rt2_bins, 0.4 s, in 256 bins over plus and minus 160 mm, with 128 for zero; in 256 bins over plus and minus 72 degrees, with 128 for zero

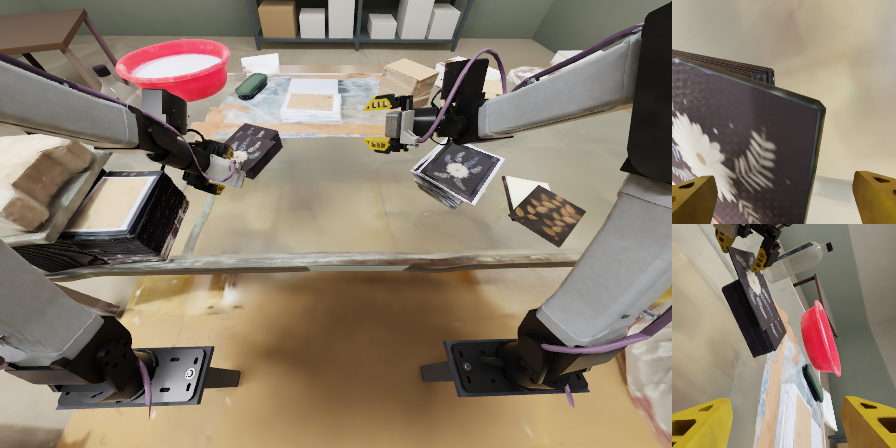R 442 -90 189, 24 95 -18, 40 7 91, 56. L 448 277 54, 56 -18 -81, -75 31 -59, 71. Camera -18 -3 461, 58 -2 -81, -2 -100 1

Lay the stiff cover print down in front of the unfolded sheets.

0 128 128 128 128 128 128 104 133 126 125 122 106 134 98
